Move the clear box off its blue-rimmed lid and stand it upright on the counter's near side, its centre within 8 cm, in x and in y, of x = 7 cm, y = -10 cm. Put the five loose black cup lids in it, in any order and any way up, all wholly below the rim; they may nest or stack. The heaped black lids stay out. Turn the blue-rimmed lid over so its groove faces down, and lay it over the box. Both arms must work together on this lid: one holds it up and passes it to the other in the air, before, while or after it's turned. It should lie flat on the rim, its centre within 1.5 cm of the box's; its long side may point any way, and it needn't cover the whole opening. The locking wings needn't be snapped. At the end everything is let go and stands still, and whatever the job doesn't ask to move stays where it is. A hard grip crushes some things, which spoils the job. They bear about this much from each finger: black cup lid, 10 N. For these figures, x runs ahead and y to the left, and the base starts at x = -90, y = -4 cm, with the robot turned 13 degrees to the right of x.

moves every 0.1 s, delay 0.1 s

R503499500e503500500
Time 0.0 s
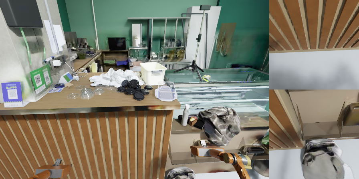C524 R607681406500565576600503498084e611650267 L382699392500567574600502498084e377652254 E500525

R513497501500501501500e511499500 L501495503
R524492501500503502500e521497501 L501495504
R537487502501504503500e533495502 L500497503
R546481502501505504500e542492502 L500497502
R553476500500505504500e550488502 L501496502
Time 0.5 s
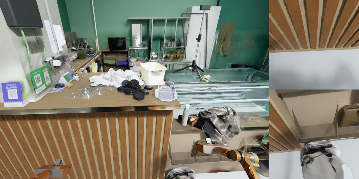C524 R617676407500564577600507493084e621648268 L382699392500568574600502498084e377652253 E500525

R559469499500505504500e558482502 L500498501
R563462497500506505500e565476501
R563456495500506506500e569469499
R562450492500505505500e571461497
R559445488499505505500e572452495
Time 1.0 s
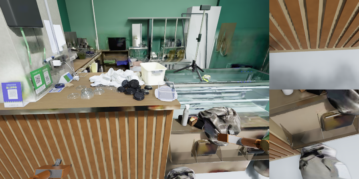C524 R646657404501564576597518484084e651635268 L382699392500567574600502498084e377652254 E500525

R554440484497505505500e571444494
R547437480496504504500e567435493
R540435477495503504500e563428490
R533435472494503503500e556420489
R525435469492504502500e548415487
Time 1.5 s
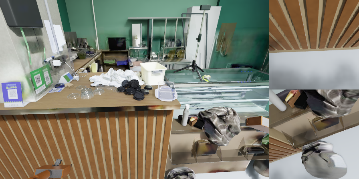C524 R669626394499570572593527475084e685604264 L382699392500567574600502498084e377652254 E500525

R517438465491504502500e539411488
R511440463490505501500e530409486
R505444461488505500500e520408488
R500447460488506499500e511408488
R496452459488507498500e503412487
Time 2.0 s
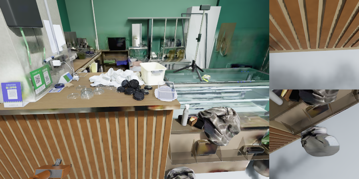C524 R673596374502582557589525461084e702559258 L382699392500567574600502498084e377652254 E500525

R493456459488507497500e495417488
R491460460488507497500e489423490
R489467462489507497500e484430491
R489470465490507496500e482438492
R489474469491507496500e480446494
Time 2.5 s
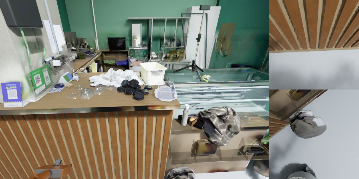C524 R668576352512592537583511446084e698519252 L382699392500567574600502498084e377652254 E500525

R490479474493506497500e481455495
R491483480495505497500e484466496
R494489485496504498500e487475498
R496493492497502499500e492485499
R498497498e496494501
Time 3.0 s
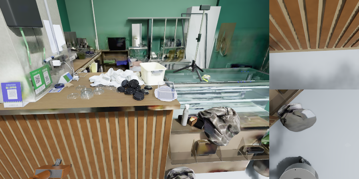C524 R664567341519595525578501437084e691501250 L382699392500567574600502498084e377652254 E500525

hold
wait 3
B505500504
B510500509
B515500513
B518500514
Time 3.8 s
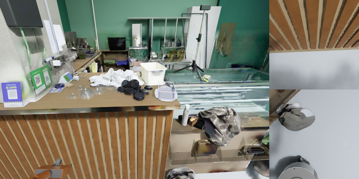C524 R663567341519595523578500437084e690499251 L381699392500567574600502498084e377652254 E500525

B519500516
B519500516
B519500517
B519500517
B519500517
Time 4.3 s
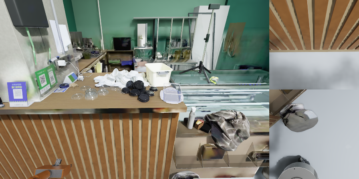C525 R663570342519595524579500439084e691502252 L380701387499567574600502500084e379654248 E500525

B519501517
B519501516
B519501516
B519501516
B520501517
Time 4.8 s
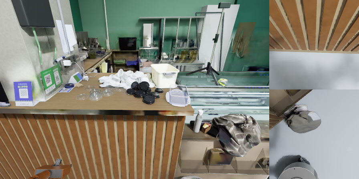C525 R668570345518595524579500439084e697502255 L385702388498567574600502501084e384655250 E500525

B520501517
B520501517
B519501517
B519501516
B519502516
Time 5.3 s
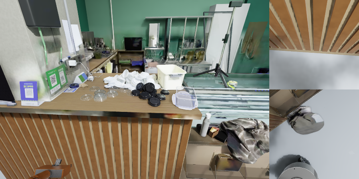C525 R662568344518595524580500439084e691500254 L379699387498567574600502501084e378653248 E500525

B519502516
B519502517
B519501517
B519501517
B519501517
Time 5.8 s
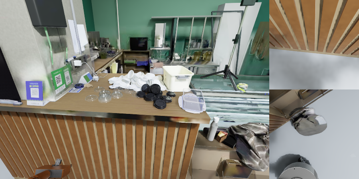C525 R660567342519595524579500439084e688499252 L377698388499567574600502500084e375651250 E500525

B519501516
B519501516
B520501516
B520501517
B520502517
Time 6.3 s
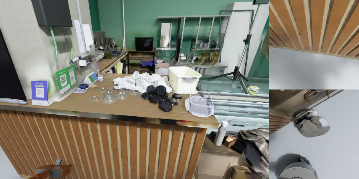C526 R666571343519595524579500439084e695503253 L383702387499567574600502500084e382655249 E500525

B519502517
B519502517
B519501517
B519501516
B520501517
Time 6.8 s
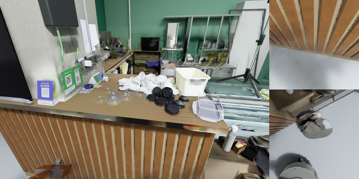C526 R664570341518595524580500440084e694502252 L381701382498567574600502502084e381655243 E500525

B520501516
B520501516
B519501517
B519501517
B519501517
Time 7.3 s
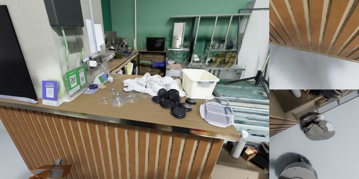C525 R666568344519595524579500439084e695500254 L383699388499567574600502500084e382653250 E500525

B519501517
B520501516
B520502516
B520502517
B520502517
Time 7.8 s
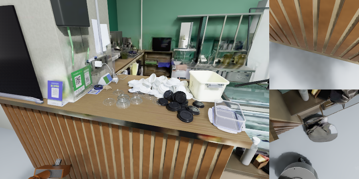C525 R665570344518595524580500440084e694502255 L382701387498567574600502501084e381654248 E500525

B519501517
B519501517
B519501517
B519501516
B520501516
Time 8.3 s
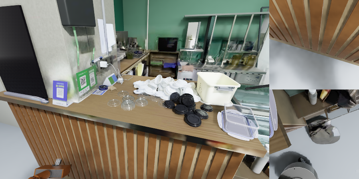C525 R663570348518595524580500440084e693502259 L380701390498567574600502502084e380655251 E500525

B520501516
B520501516
B520501517
B519501517
B519501517
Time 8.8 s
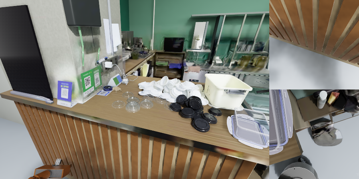C525 R664570344519595524579500439084e692502254 L381702388499567574600502501084e380655249 E500525

B519501517
B520501517
B520501517
B520501516
B520501516
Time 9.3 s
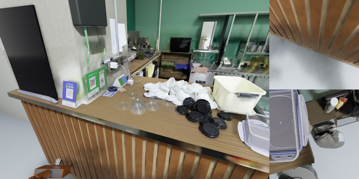C525 R664572344519595524579500439084e693504254 L382703388499567574600502501084e380656249 E500525

B520501516
B515501512
B510501508
hold
hold
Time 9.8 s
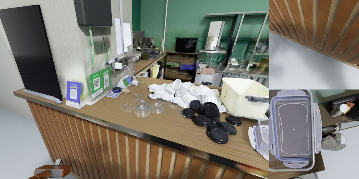C525 R665569342519595524579500438084e693501252 L383701389499567574600502500084e381654250 E500525

hold
hold
hold
E342549
E342549
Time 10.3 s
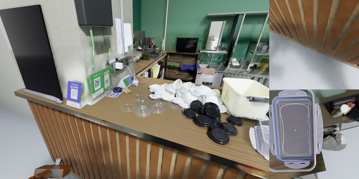C525 R666569342519595524579500438084e693501252 L383701389499567574600502500084e381654250 E497526

E384520
E455501
E492500
hold
hold
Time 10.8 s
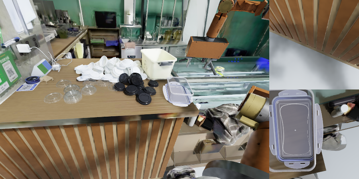C534 R585569413504595530599500489084e656502351 L320700305461567563585502552084e390653186 E469534

R500515500497499503460
R500530501494498505460
R500535501492498505465
R499524500494499504482
R499520500495499504492
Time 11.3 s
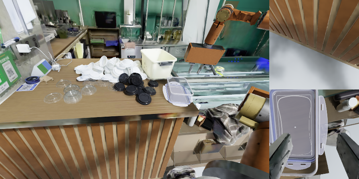C534 R585579414497597523599505491036e659509354 L320700305461567563585502552084e390653186 E469534

R499519501496499503500
R500517501496499503500
R500514500497499502500
R500512500497499502500
R500510500
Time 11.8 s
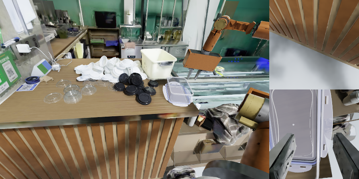C534 R585587414492598516599509492032e661516357 L320700305461567563585502552084e390653186 E469534

R499507500498500501500
R500506500
R500506501499500501500
R500506501499499502500
R500506500
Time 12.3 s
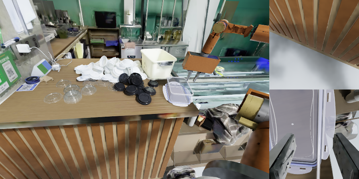C534 R584591414490599513599511493032e661518358 L320700305461567563585502552084e390653186 E469534

R500503500
hold
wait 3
R500515498499501500500
R499530496
R499527497
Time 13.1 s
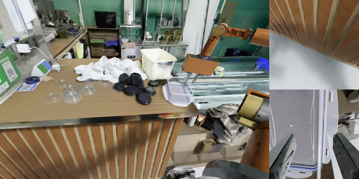C534 R584596414488599512599513492032e662521358 L320700305461567563585502552084e390653186 E469534

R499518500
R499510501500500500495
R500507500500500500495
R500503500500500500490
R500501500500500500490
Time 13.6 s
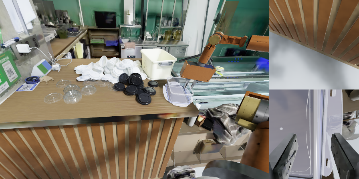C534 R584604414489599512599512492026e662523359 L320700305461567563585502552084e390653186 E469534

R500500500500500500490
R500499500500500500490
R500500500500500500492
R500500500500500500494
R500500500500500500495
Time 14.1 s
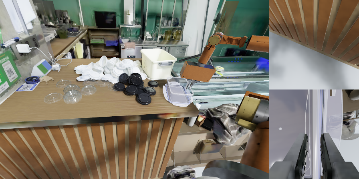C534 R584604414489599512599512492008e662523359 L320700305461567563585502552084e390653186 E469534

R500500500500500500495
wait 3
R500500500500500500505
R500477500
R500455500
R495443501501492501500
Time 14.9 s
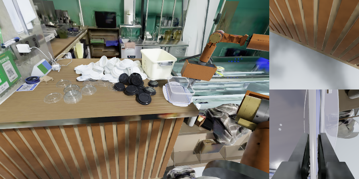C534 R585599413489599511599512492005e661521359 L320700305461567563585502552084e390653186 E469534

R493441500501483500500
R495465500500489500500
R498490500
hold
hold
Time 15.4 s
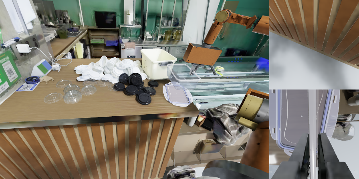C534 R583580413488599510599512507005e659513357 L320700305461567563585502552084e390653186 E469534

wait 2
R500496502501500500500e499498500
R498488507503497498500e494489500
R493477513505492496500e485476502
R486467518506488494500e475465504
R475461521507484493500e464458507
R460459522507480491500e451455511
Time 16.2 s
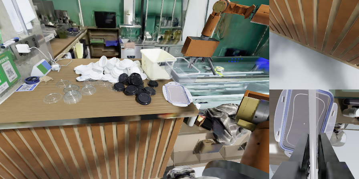C534 R578569420492598516597505522005e650504359 L320700305461567562585502552084e390653186 E468534

R443461520507475490500e438456517
R425471516505470490500e427463522
R408484510503467490500e415472527
R394502500500465491500e407485531
R386520489496463492500e402501533
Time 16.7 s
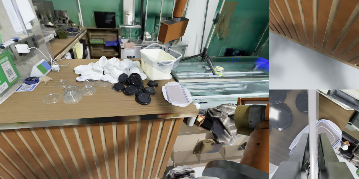C534 R541554428497597523572486568005e615486370 L320700305461567562585502552084e390653186 E468534

R384536478493463494500e402516532
R388550467490464496500e406530529
R398558457488467498500e414540524
R412560452487471500500e425545519
R428557452487475501500e438546513
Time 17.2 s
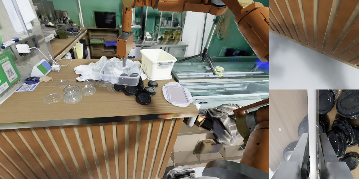C534 R484574414493600505514496599005e569496384 L320700305461567562585502552084e390653186 E468534

R444549456488480502500e451542509
R461536465491486502500e466533505
R478521480494493501500e481520502
R492508492498498501500e493508501
R499502499
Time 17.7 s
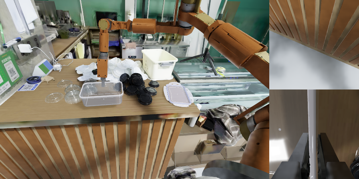C534 R461593397492599487486512598005e548513388 L320700305461567562585502552084e390653186 E468534

hold
hold
hold
R500515500
R500529500
R501527500
